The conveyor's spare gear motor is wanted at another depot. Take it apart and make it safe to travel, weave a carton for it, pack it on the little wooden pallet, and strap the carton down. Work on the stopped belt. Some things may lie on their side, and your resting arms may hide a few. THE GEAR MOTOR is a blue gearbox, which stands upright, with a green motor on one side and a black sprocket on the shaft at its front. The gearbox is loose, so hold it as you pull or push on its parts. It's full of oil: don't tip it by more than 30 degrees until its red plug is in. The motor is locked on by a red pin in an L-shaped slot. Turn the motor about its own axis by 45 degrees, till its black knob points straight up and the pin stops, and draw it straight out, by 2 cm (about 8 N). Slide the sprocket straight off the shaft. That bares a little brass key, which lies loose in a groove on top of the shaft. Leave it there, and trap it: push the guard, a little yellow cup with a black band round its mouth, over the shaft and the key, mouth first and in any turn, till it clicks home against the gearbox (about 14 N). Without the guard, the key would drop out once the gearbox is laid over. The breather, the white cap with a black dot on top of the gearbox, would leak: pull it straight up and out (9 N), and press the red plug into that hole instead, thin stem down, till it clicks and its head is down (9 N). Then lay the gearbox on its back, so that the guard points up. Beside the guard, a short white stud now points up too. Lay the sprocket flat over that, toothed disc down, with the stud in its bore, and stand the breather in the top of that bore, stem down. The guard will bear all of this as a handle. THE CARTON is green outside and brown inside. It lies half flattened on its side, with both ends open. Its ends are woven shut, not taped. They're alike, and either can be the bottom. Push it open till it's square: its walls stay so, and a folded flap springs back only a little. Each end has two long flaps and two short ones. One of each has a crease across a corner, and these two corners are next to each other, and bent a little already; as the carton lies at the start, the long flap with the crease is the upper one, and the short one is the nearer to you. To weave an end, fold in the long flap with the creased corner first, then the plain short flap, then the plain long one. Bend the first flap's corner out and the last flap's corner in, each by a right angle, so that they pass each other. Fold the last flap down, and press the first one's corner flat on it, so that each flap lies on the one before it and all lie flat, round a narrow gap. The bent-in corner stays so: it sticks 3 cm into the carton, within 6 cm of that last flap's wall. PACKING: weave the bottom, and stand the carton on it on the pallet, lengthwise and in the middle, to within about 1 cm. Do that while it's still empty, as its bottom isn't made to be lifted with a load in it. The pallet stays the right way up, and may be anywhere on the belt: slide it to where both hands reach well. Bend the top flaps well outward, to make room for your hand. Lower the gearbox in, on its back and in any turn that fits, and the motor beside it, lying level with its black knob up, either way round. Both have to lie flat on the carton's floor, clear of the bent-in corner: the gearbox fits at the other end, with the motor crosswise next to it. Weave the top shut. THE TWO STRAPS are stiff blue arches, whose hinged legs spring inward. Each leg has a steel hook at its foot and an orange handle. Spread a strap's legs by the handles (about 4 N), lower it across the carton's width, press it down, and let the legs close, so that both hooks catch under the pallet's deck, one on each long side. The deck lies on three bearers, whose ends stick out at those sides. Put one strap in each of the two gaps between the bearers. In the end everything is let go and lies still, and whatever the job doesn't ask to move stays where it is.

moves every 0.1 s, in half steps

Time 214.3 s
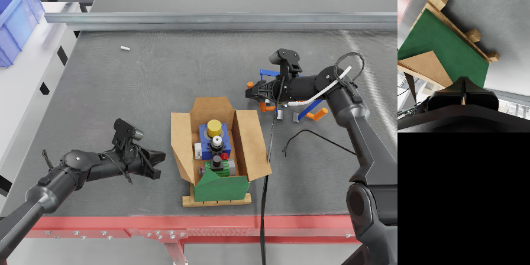C555 R540638378444566550417457464033 L477652335568557546430532564000

L531526582460496461500
L552498566462496461500
L561478552464496464500
L559450516472502470500
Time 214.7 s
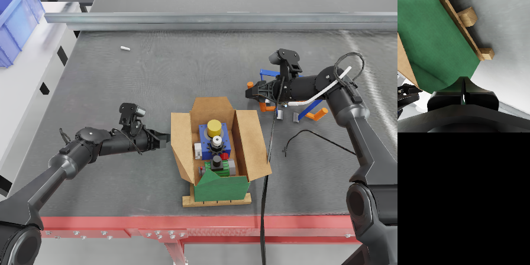C555 R540638378444566550417457464033 L480656354571554546429552548000

L555430486479508479500
L554422467487514485500
L555418463491514489500
L566424464493514489500
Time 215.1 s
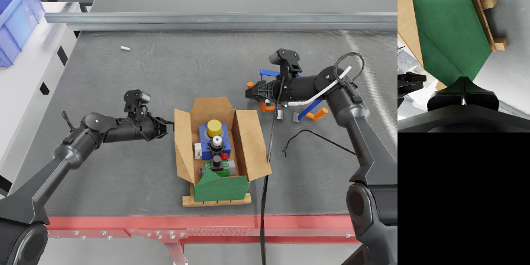C555 R540638378444566550417457464033 L485647357572553545431557544000

L576430467493514491500
R502500498 L586450468495514492500
R506500496 L592470470495512492500
R477496509498502504466 L590502474492510493500
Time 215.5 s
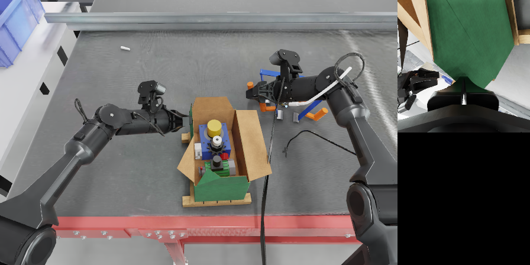C555 R540638378444566550417457464026 L497640356574552543432557546000

R445490520496502506466 L586522478492510493500
R422484533495502508481 L570536479492510493500
R409482538493502508500 L558546476494510494500
R409488536496504506500 L540532477494510494500
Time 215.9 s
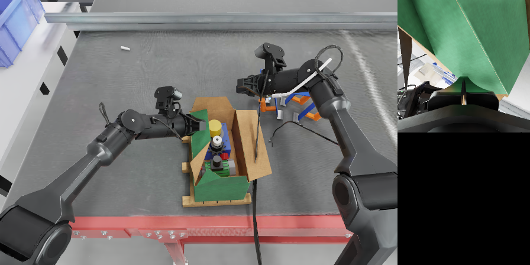C555 R529638383442566548418452467000 L505646357574551543433558546000

R412494530494504506500 L528518478494510494500
R413496516496504506500 L512484463498512500500
R413492506495504508500 L502456446506514506500
R445496476504498500500 L480460414513518515500
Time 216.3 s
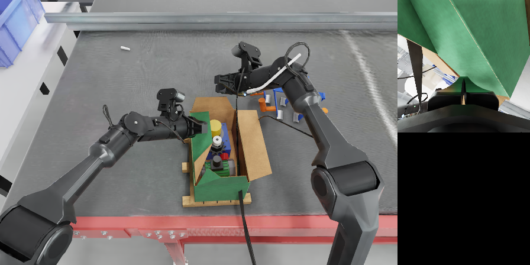C555 R515641385441568543420448472000 L505646355573553544432554549000

R479496453512494495500 L459468385519520519500
R500506442525486486500 L452484373523522522500
R502508438533480480500 L454496373525522522500
R496516440540472477500 L462502375527522522500
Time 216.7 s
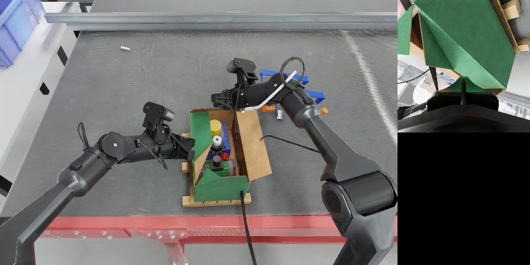C555 R515646375443570543419456462000 L496643338570556545430538560000

R496522442542470475500 L466504376527520522500
R495532452540468473500 L466506378527520524500
R491552453534466470500 L466510380526520526500
R490544471521476479500 L464514379526518526500
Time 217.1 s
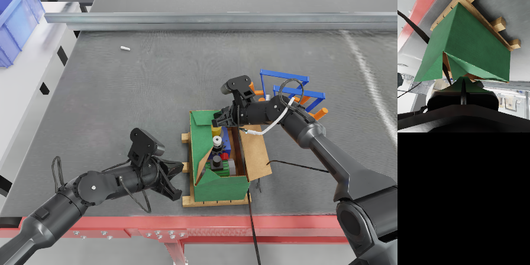C555 R515650368444567548422474444000 L490641321567556549432520570000

R489526485513486489500 L462516379526518528500
R498486494502496498500 L474514410519512521500
R506456494498500502500 L486514443511508515500
R541454487493502508500 L496518474501504508500
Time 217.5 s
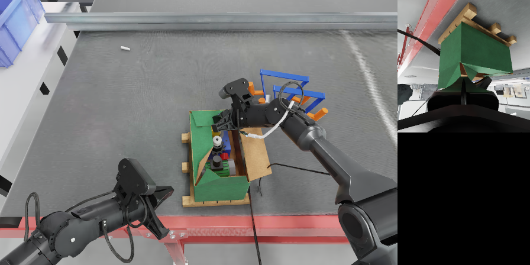C555 R515650366442567546424477439000 L485639305565555553437500577000

R575456483491506513500 L499522490498502506500
R609460483493508518500 L500522496496502506500
R620468480491508519500 L502522498496502506500
R623480484488508523500 L502522498494502504500
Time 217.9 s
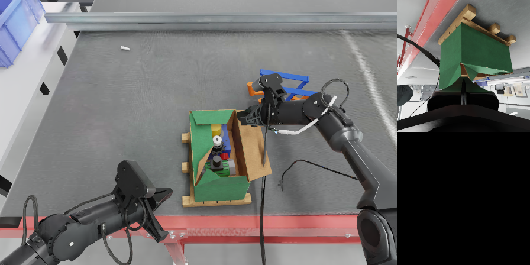C555 R533644364439564547423466446000 L485639305564555553437499578000

R625492488486508527500 L502522498494500504500
R597536480484508533500 L502520498496500504500
R568576468484508537500 L502518498494500504500
R511596461484506535500 L502514500
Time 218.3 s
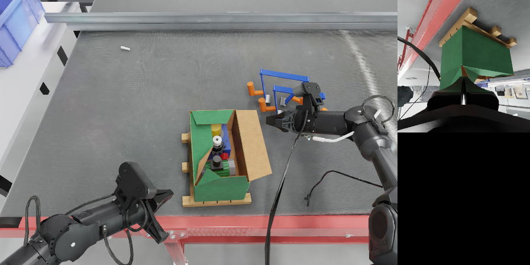C555 R551650362434558549424450457000 L485641304564556552437500578000

R469594460484502533500 L502510500
R450542475488500523500 L500504500
R447494488493498518500
R442462494498492506500
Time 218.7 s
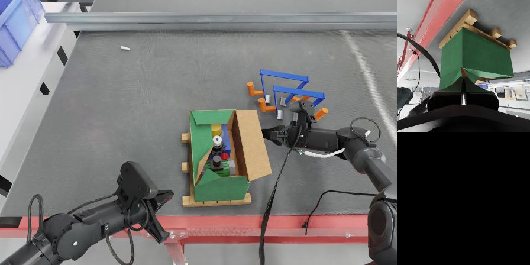C555 R547658359432554549428441464000 L485642304564557552437500578000

R439446490502488500500
R437438490505486492500
R437438488507484488500
R431446487505484486500
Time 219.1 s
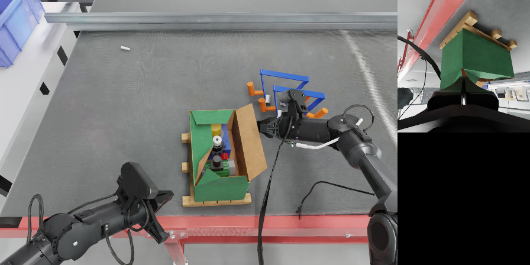C555 R539649359433557548426447458000 L485642304564558551437500578000

R427454487505484486500
R421472489507484486500
R415486488507486486500
R417508489509486485500
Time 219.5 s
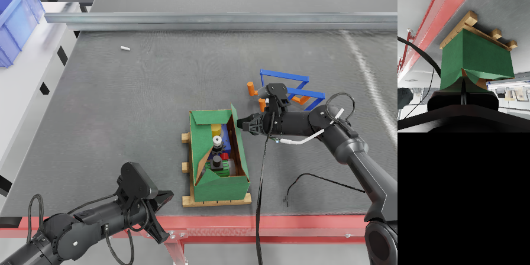C555 R528646358435561546425456451000 L485642304564558551437500578000

R420524491509486485500
R434542494509484485500
R446558494507484482500
R468552496503488484500
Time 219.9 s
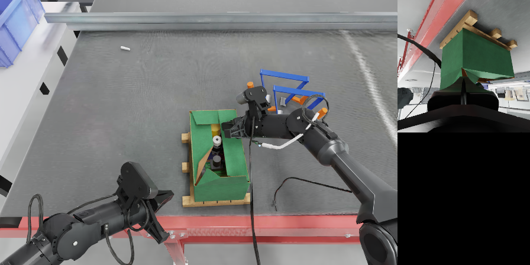C555 R520648358436562546425464444000 L485642304564558551437500578000

R484540495501492490500
R488504493496494494500
R484476493496496494500
R484480493496496494500
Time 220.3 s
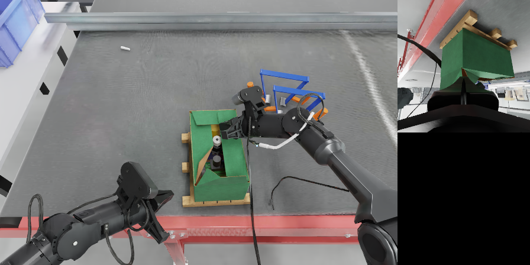C555 R518647358437563545425467443000 L485642304564558551437500578000

R488488495
R492496495
R494498498
R494496500
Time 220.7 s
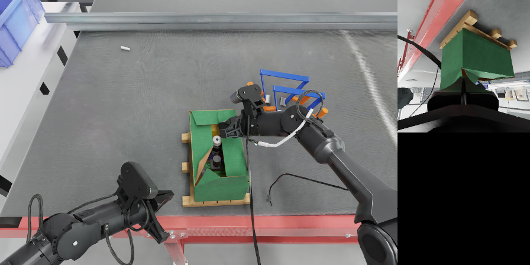C555 R517647357438565544425467443000 L485642304564558551437500578000

R494496500
R494498500
hold
hold
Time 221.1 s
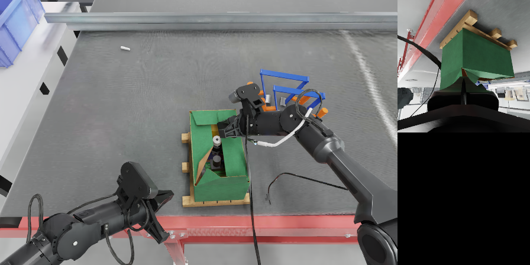C555 R517646357438565544425468441000 L485642304564558551437500578000

hold
hold
R528490526494508504500 L528498502506500500500
R559478552492514505500 L554496506510500503500
R582472571488518507500 L580494507512498505500
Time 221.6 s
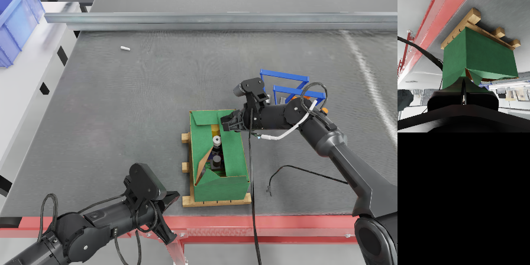C555 R521644362438565545424465445000 L490643304562559552437498578000

R593472578488522507500 L592490510512496507500
R591472578488520507500 L598488510516496505500
R587472576488520507500 L595486512520498505500
R566478558490516505500 L594486510520498505500
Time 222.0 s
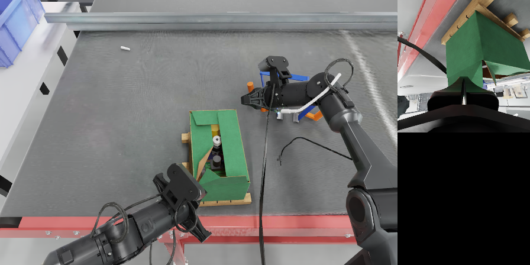C555 R535640376441566547420460456000 L506644306557559557435490576000

R546484539492512505500 L592484508520498507500
R523490518496506504500 L583480511517498509500
R512490505 L573476517519498509500
R508490501 L542470535517498509500
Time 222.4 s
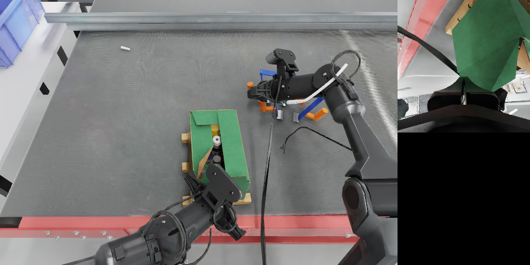C555 R539639379442567547419457460000 L522644308555558560435484574000

R506490500 L513464551516498507500
R508490501 L492462566514500505500
R508490501 L481462571512502503500
R506490500 L483478569510502501500
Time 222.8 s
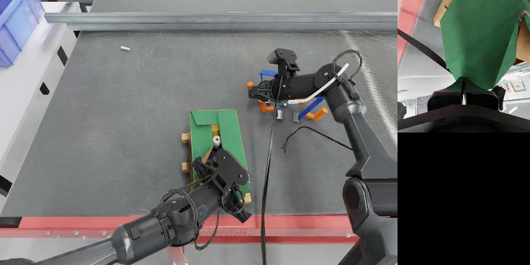C555 R539639379442567547418457461000 L523643318553558562435481574000

R502492498 L488490563510502499500
R498492498 L491506551508502501500
R498492498 L491516542506504502500
R498492498 L493504522506504500500
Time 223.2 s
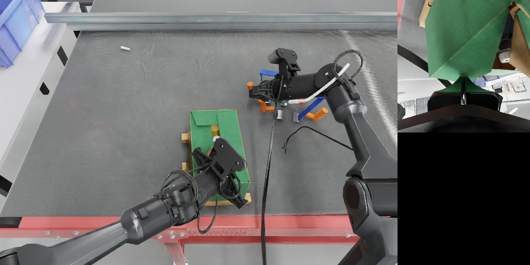C555 R540639380442567547418457461000 L523648326553558561436481574000

R498494498 L491492509506502500500
R500494498 L484456503506500498500
L478426505508500497500
L451414515504498494500
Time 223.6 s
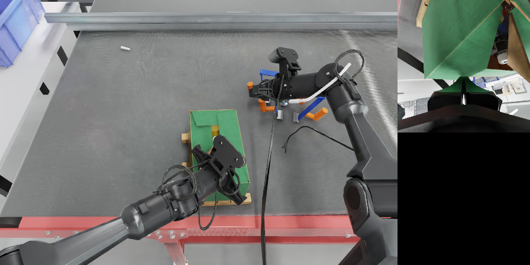C555 R540638379442566548419457461000 L522647327553559561435482574000

L430404523501498492500
L408406524499498490500
L399410517497498490500
L394438503495498490500
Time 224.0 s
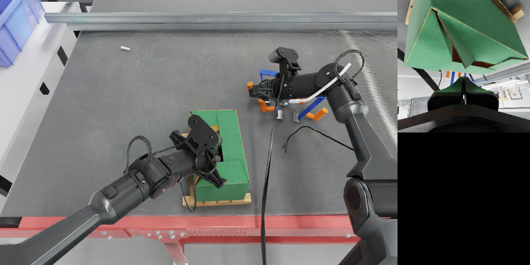C555 R540638379442566548419457461000 L509640333552562558432489573000

L390468491493498489500
L420514473493498489500
L450546461491498489500
L495528460497500490500
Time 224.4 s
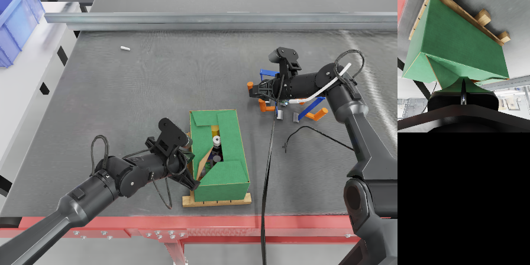C555 R540638379442566548419457461000 L496645330553566554430497572000

L524494466503500490500
L540462473509500491500
L544452475509500491500
L541456479511500493500
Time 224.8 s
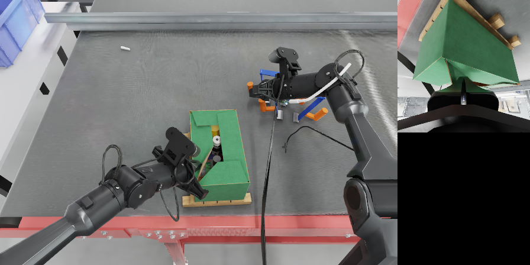C555 R540638379442566548419457461000 L502646325554565553430501571000

L543466479509500493500
L539486481508502495500
L537496484508502497500
L527502490508502497500
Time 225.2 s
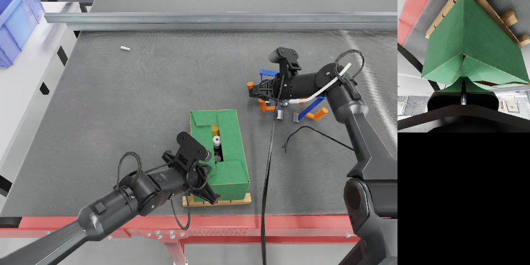C555 R540638379442566548419457461000 L508648323554565553429501570000

L517508491504502498500
L511516493
L509528491506504500500
L507526488506504500500
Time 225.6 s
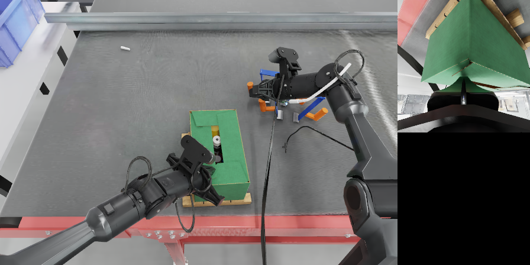C555 R540638379442566548419457461000 L510650323555564554428502570000

L503518490504504500500
L499522488
L497528488500504504500
L497506488500504506500
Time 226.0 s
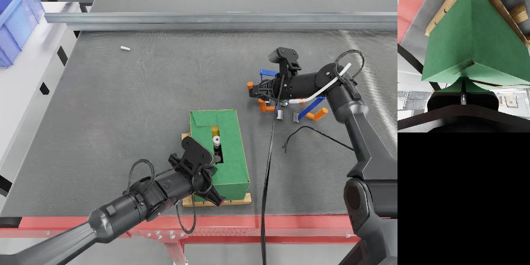C555 R540638379442566548419457461000 L511650324556561556429502570000

L495484486499504508500
L495486486499504508500
L495490488500504506500
L497490488
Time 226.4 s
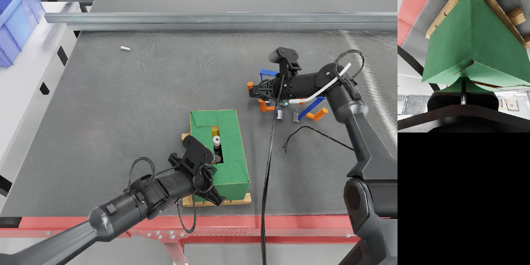C555 R540638379442566548419457461000 L510650323554564554429501570000

L497488490
L497488490
L497488490
L497490492
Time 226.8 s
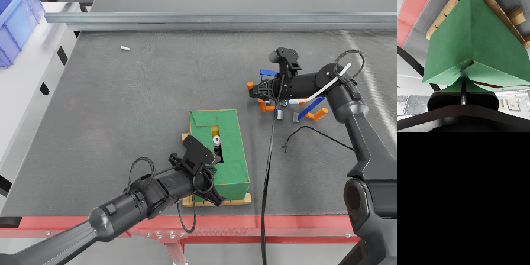C555 R540638379442566548419457461000 L510650323554564554429501571000

L497490492
L498490494
L500490498
L500492500
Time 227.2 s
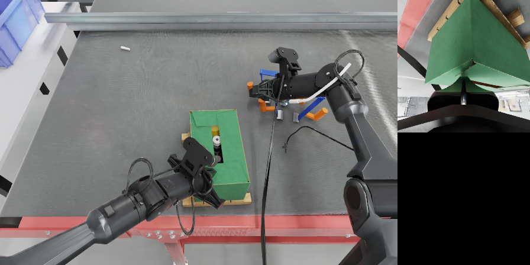C555 R540638379442566548419457461000 L510650322554565553430500571000

L500492502
L502494502
L502496502
L502496502
L502496502
L502496502
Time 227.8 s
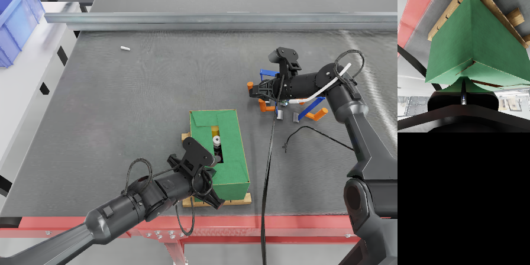C555 R540638379442566548419457461000 L510650322554565553430500571000

L502496502
hold
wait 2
R533522484502502498540 L489492513498494496540
R566542468506502498540 L478482525498490494540
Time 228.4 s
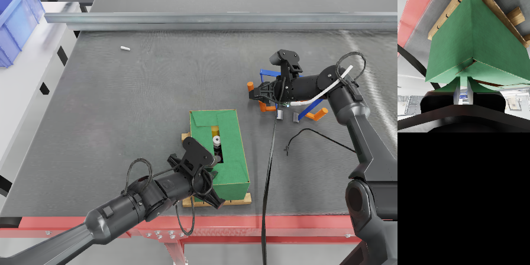C555 R542640377442566547419457461021 L510649322555564554430500571020

R594552468510502497531 L463472540497486490535
R606552479514504495511 L453462549495482486516
R607550487514504495500 L438454562493478484505
R605552491514502497500 L427448569491474481500
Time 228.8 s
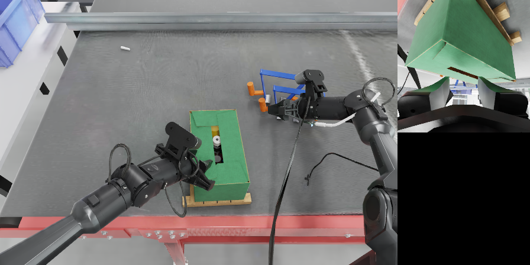C555 R560648372444564553417461460042 L502643331554561558422508563043

R604552497514502497500 L421444577489470481500
R602552501512500499500 L419440577489470479500
R602556509510500501500 L419440577487470477500
R599560515508498501500 L419444577487472477500
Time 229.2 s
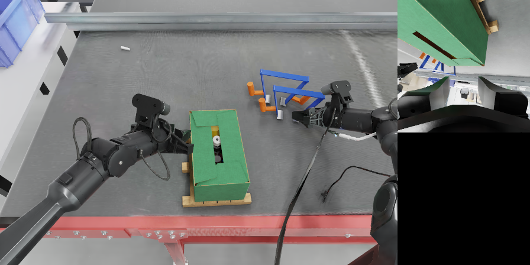C555 R580655374449561561414469460042 L488632344550557566414521547043

R595562518508498503500 L440464558489478483500
R593558524510496503500 L461484538489486489500
R588548532510496503500 L485502517490494495500
R584542536510496503500 L497508508490498495500
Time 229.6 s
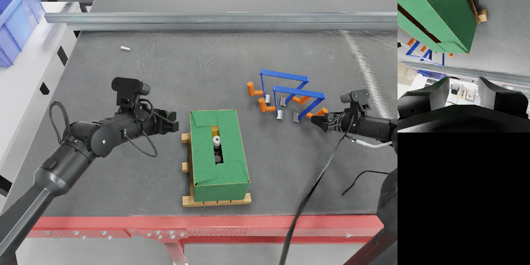C555 R596663378453559566412474460042 L481627351546556569412526539043

R574534539510494505500 L502510504492500497500
R567530542510494505500 L502510502494500498500
R546522535506494504500 L502510502494500498500
R526514526504494506500 L502510502494500498500
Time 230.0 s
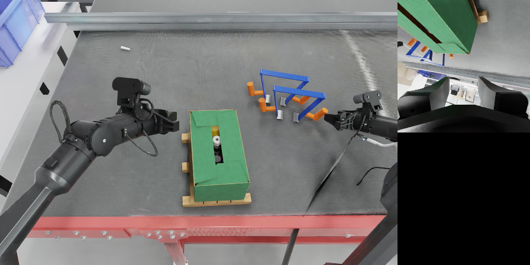C555 R612671386456557570410478462042 L481628351547556568412527539043

R503504512501492508500 L502508500
R488496501501490508500 L502504500
R482494495499492508500
R478492493499492508500
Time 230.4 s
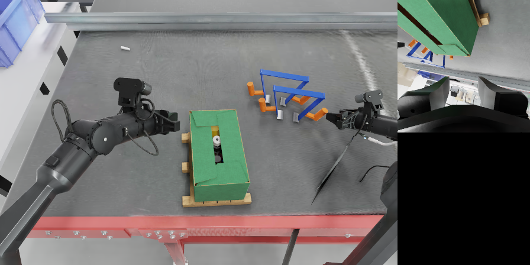C555 R614672388457556570410479461042 L482629351547557567412528538043

R478492493499492508500
R480492493499492508500
R482494495499492508500
R488494497500496506500
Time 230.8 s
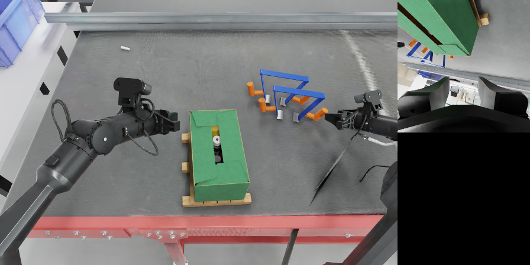C555 R612671387453555569412477458042 L482628351547557567412528538043

R494496500
hold
hold
hold
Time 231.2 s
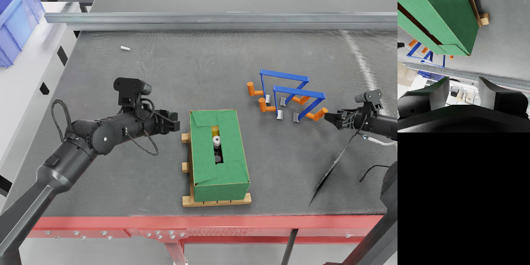C555 R612671387452555569412476458042 L482628351547557567412528538043

hold
hold
R491512513
R482522527
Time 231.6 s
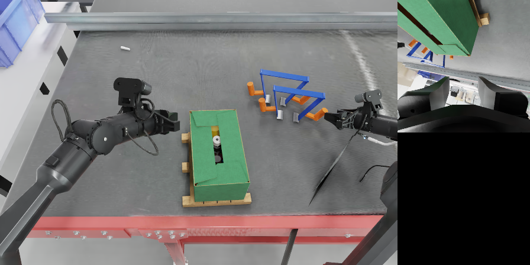C555 R611671387452554569412475459042 L482628351547557567412528538043

R474530536
R471532542502500498500
R480524537
R486516529
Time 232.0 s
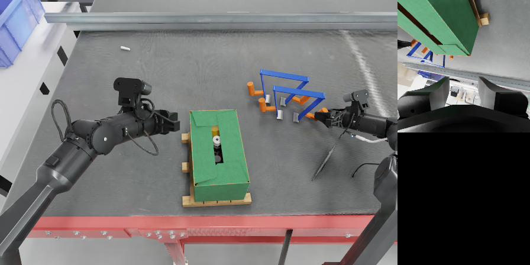C555 R606676392450554568413473458042 L482628351547557567412528538043

R495508518
R499504514502500494500
R501500510502500494488
R501500508502500494488
